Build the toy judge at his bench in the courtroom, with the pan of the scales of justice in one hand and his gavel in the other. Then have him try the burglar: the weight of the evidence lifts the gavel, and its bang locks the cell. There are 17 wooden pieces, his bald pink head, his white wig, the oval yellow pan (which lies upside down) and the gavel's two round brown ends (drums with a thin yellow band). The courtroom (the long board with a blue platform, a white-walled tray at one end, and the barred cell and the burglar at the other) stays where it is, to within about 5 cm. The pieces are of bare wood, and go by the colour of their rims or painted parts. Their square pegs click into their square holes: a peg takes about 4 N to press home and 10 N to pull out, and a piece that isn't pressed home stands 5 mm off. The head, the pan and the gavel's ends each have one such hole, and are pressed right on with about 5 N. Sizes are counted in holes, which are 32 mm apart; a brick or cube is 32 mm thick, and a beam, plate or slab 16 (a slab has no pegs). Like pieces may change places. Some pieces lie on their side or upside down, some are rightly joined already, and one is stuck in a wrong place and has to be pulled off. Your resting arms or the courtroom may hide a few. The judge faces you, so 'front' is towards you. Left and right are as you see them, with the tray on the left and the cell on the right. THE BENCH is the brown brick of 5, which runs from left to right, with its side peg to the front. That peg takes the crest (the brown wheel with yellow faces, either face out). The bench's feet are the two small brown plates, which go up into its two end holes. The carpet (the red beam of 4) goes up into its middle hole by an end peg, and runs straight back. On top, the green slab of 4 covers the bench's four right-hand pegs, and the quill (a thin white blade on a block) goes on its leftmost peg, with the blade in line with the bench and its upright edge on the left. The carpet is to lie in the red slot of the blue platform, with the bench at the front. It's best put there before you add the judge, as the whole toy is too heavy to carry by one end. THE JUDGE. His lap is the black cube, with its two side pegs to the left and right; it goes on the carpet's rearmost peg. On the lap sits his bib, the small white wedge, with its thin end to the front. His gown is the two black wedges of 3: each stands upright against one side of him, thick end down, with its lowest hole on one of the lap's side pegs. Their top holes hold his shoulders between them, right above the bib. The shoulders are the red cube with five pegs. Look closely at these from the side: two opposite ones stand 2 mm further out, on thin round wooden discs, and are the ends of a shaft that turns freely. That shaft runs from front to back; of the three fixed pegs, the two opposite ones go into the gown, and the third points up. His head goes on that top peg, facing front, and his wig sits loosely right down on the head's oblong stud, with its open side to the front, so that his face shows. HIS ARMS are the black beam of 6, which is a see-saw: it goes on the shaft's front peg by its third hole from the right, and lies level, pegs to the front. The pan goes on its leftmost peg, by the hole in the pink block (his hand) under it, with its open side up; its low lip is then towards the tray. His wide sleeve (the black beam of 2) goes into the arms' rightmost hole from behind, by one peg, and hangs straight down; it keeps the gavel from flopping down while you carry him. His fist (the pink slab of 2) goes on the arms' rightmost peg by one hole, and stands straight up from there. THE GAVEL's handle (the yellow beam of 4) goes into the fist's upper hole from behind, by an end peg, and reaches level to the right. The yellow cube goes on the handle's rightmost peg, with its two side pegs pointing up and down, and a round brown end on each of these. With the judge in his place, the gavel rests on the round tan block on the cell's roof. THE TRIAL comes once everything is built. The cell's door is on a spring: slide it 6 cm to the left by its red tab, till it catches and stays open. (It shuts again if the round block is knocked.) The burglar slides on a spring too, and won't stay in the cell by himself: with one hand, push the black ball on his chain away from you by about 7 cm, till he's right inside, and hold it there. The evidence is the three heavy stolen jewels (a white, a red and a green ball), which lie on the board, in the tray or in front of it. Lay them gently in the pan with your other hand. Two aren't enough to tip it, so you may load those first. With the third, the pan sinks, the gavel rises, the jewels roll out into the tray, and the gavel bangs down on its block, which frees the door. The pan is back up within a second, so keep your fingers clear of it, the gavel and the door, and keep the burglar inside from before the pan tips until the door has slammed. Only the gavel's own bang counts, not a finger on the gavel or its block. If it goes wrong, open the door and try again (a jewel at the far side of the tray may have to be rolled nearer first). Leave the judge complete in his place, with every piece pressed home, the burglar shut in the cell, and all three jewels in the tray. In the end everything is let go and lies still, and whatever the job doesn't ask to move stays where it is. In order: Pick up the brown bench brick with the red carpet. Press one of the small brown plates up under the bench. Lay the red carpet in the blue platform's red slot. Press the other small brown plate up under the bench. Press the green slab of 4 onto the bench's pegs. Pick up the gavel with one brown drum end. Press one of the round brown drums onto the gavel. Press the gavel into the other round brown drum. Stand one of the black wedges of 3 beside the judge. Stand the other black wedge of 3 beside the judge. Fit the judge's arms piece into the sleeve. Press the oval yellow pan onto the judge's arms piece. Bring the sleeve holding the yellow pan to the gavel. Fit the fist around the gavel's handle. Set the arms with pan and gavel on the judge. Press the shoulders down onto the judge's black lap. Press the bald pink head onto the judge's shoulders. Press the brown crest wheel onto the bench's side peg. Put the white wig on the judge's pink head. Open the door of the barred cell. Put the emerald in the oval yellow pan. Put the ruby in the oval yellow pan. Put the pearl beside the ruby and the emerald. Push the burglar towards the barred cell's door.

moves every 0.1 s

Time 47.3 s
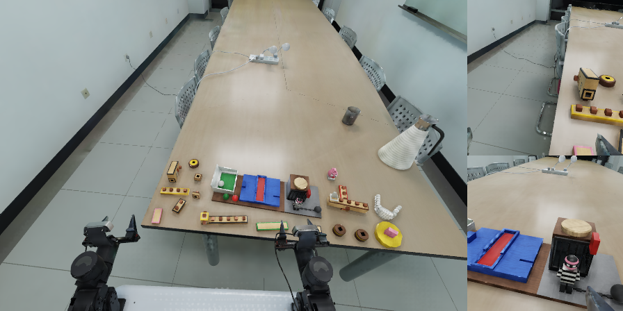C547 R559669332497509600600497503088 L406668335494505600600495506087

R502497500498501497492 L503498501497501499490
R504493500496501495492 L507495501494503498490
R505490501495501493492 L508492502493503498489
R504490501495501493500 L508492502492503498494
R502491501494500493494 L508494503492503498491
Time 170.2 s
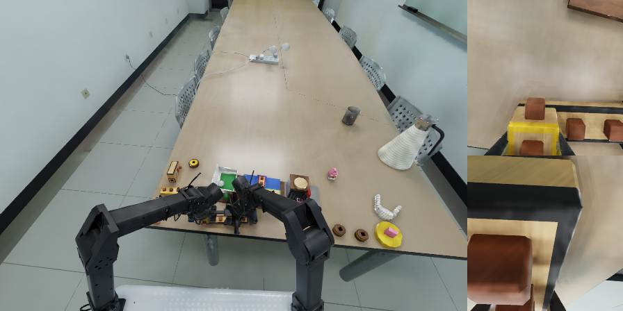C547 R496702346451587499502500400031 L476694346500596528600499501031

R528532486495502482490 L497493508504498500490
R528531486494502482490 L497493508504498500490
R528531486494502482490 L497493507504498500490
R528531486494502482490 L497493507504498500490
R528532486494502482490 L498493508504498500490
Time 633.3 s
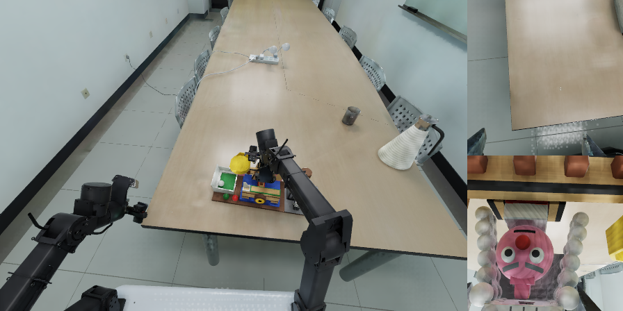C547 R539655396511571569402499517072 L423655340517572567596501473067

R502498498
R502498498
R502497498
R502497498
R502497498
R502498498
R502497498
R502497498
R502497498
R502497498
R502497498
R502497498
R502497498
R502499498
hold
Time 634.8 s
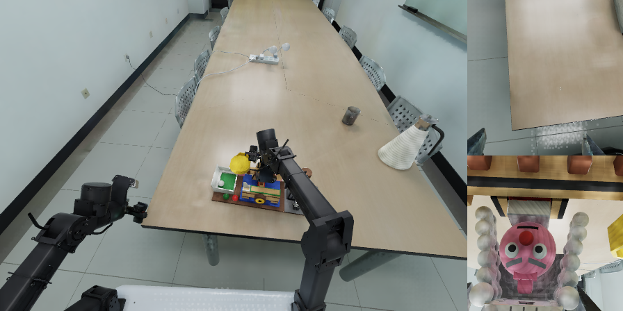C547 R539654396512571570402499517072 L423655340517572567596501473067

hold
hold
hold
R500500499500499499490
R500501499
R500502500
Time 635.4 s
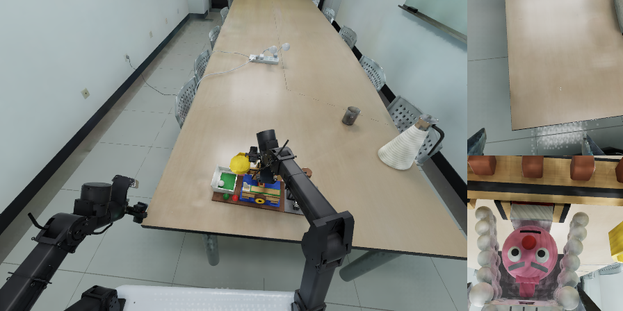C547 R539654395512571569401500517072 L423655340517572567596501473067

R500502501
R500502501
R500502501
hold
R499500501
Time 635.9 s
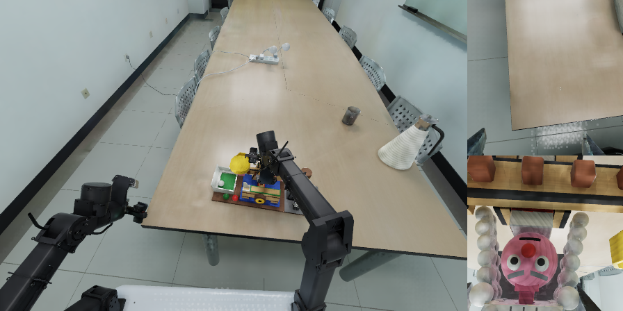C547 R539656396512571569401501517072 L423655340517572567596501473067

R499500500
R500501498
R501500499
R502500501
R501501503
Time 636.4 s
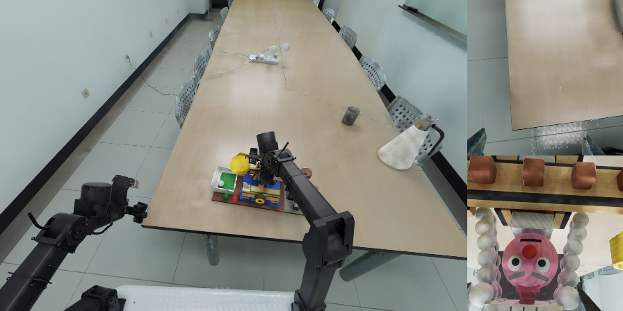C547 R539656395512571570401501516072 L423655340517572567596501473067

R499501504
R498501502
R497502500
R498502499
R500503498
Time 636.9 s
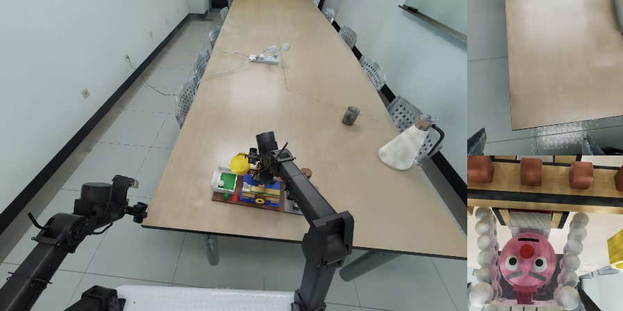C547 R539656395512570570401501516072 L423655340517572567596501473067

R502502499
R504501501
R502501502
R499501502
R499501502
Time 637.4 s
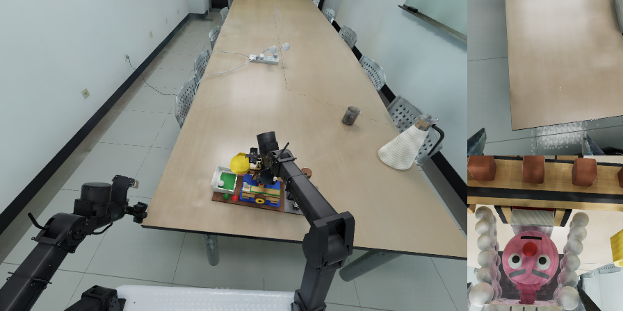C547 R540655395512570571401500516072 L423655340517572567596501473067

R499503501
R499505501
R499507501
R499508501
R499509501
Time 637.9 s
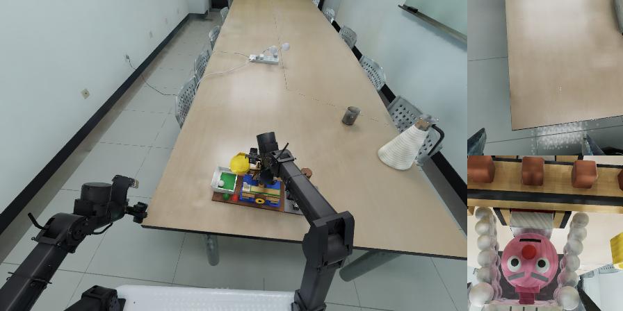C547 R539656395512570570401500516072 L423655340517572567596501473067

R500507501
R500505501
R500504501
R500504501
R500504501
R500504501
R500504501
R500503501
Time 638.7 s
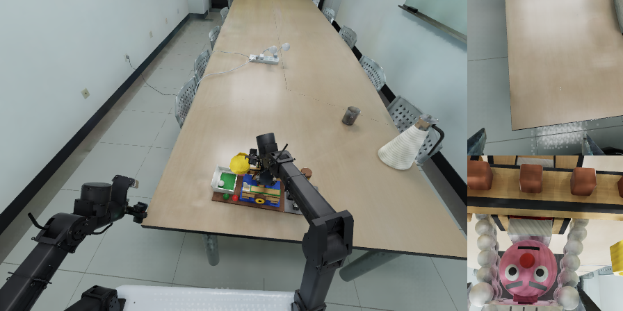C547 R539657396512570570401501516072 L423655340517572567596501473067

hold
hold
hold
R500500500500500500517 L508502508501502500470
R500500500500500500517 L516503516501504500470
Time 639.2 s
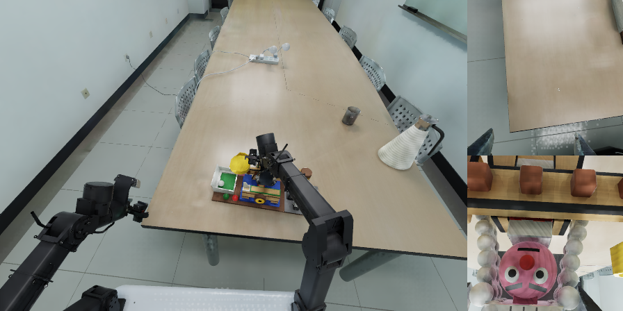C547 R539658396512570570401501516079 L425656342519573566596501471049

R500500500500500500514 L524505523501506500481
L527504525502506499500
L526502524503505499500
R500495495 L527503522503505499500
R499490489 L530505521503505500500
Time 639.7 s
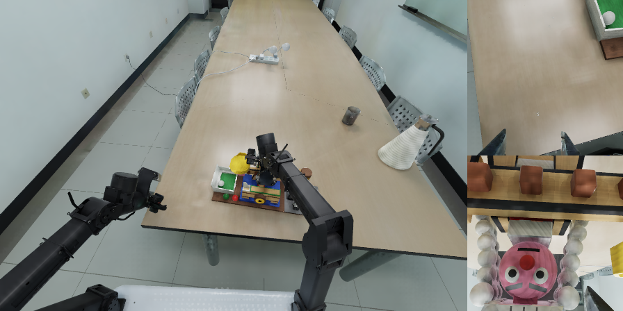C547 R539657395512571570401501516087 L438660351526573563592501460038

R498486485 L532506521502506500500
R497487488 L521502516502503499500
R498487486500500500460 L522503514502503499500
R498484483500500500460 L528506513503504499500
R497480479500500501471 L534509515502506499500
